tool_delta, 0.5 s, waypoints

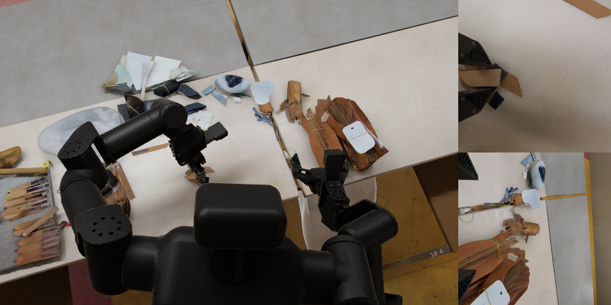R 272 1090 394, -4 59 81, 100 1 4, 108. L -86 1274 389, 6 99 -8, 59 -10 -80, 33. Camera 1295, 2 94 34, 100 -2 0

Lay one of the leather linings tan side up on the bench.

L501501501500500500499
